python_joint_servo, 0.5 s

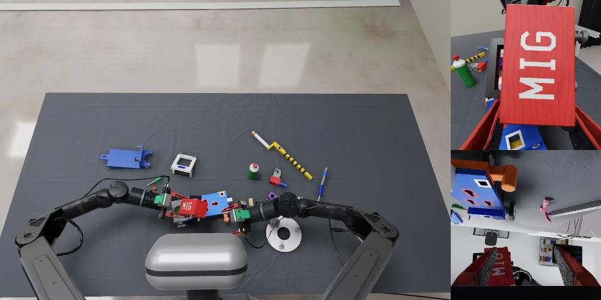R joints 14 130 -57 10 -30 -49, 316 -63 132, -9 86 -50, -98 -16 -9, 77. L joints -14 136 -79 -62 40 104, 366 83 154, -18 -95 -24, -97 21 -10, 52. Camera 65 -30 1208, 45 -3 -89, -3 -100 2
right.servo_j([0.246, 2.270, -0.987, 0.168, -0.525, -0.850])
right.gripper.move(0.077)
left.servo_j([-0.236, 2.374, -1.381, -1.085, 0.707, 1.814])
left.gripper.move(0.052)

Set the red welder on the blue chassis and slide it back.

right.servo_j([0.275, 2.316, -1.069, 0.433, -0.602, -1.153])
right.gripper.move(0.078)
left.servo_j([-0.180, 2.417, -1.416, -1.195, 0.816, 1.996])
left.gripper.move(0.011)
